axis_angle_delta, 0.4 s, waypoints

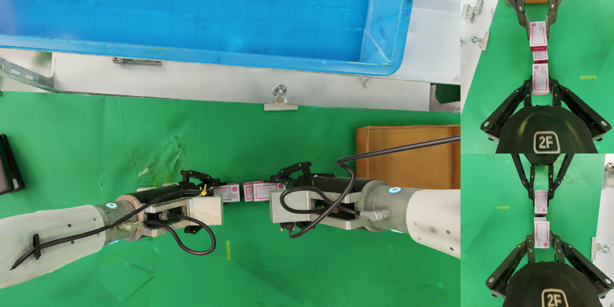R 380 -148 63, -2 42 -91, 100 4 0, 35. L 374 -48 20, 3 -64 -77, -100 -4 0, 36. Camera 467 -11 679, -1 -9 -100, -2 -100 9

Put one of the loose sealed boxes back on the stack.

right position: 0.0 0.0 0.0; rotation: 0.76 0.10 0.64 0.1; gripper: 2.6
left position: -0.2 -0.3 -0.5; rotation: -0.04 -0.02 -1.00 0.3; gripper: 2.6
